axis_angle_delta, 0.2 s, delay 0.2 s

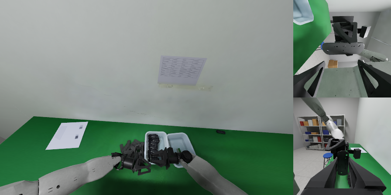R 366 16 332, -6 99 11, 100 6 0, 29. L 324 36 311, -20 -98 3, -1 4 100, 89. Base. Camera 155 60 985, 76 -1 -65, 0 -100 2

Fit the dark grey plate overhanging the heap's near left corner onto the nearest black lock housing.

right position: 0.0 0.0 0.0; rotation: 0.12 0.19 -0.97 0.1; gripper: 2.2
left position: 1.2 0.3 0.2; rotation: -0.11 -0.08 0.99 1.1; gripper: 9.0
base: 0.0 0.0 0.0
